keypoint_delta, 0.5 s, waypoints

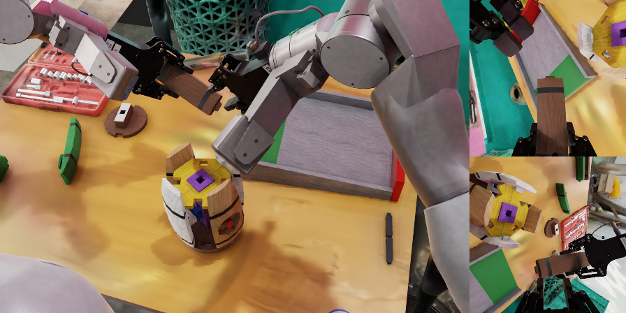R -51 459 474, -59 69 42, -64 -72 28, 26. L -130 505 562, 69 71 17, -58 67 -47, 37. Camera 725, -6 78 62, 100 8 0

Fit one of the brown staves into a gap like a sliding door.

R463453516532508516508515494 L508490498490496527455553457
